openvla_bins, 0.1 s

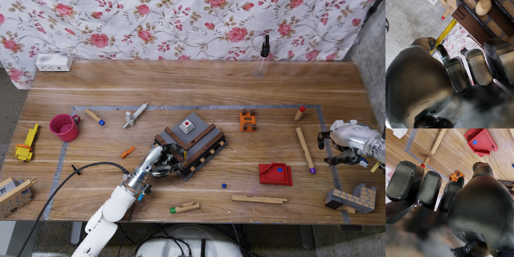R 378 72 843, -26 49 83, 9 87 -49, 29, tips 1 -152 239, 2 -190 240, 9 -150 145, 31 -152 139, 49 -153 126. L -25 100 989, 100 3 8, -2 -85 53, 4, tips -27 164 220, -28 179 219, -17 159 128, 3 163 122, 21 171 111. Camera 1041, 0 -49 -87

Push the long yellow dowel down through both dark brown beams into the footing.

128 128 128 128 128 128 80 128 128 128 128 128 128 128 128 128 128 128 128 128 128 128 128 127 127 129 128 128 0 128 128 128 128 128 128 128 128 128 128 128 128 128 128 128
